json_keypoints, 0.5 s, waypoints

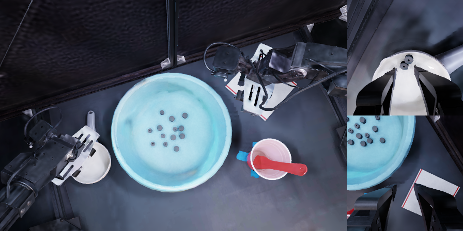R 260 -114 146, 14 19 -97, 81 -59 0, 29. L 233 333 22, 0 16 -99, 62 -78 -13, 25. Camera 132 98 751, 19 -6 -98, -31 -95 0
{"right": {"points": [243.3, -137.4, 262.4, 239.9, -100.0, 145.8, 279.6, -128.7, 145.7]}, "left": {"points": [233.4, 314.1, 140.1, 247.2, 315.8, 18.7, 219.1, 351.1, 24.6]}}

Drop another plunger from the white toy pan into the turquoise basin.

{"right": {"points": [243.2, -137.5, 262.0, 239.6, -100.0, 145.4, 279.8, -129.1, 145.4]}, "left": {"points": [236.2, 316.0, 143.6, 244.6, 314.3, 21.7, 221.7, 354.2, 28.4]}}
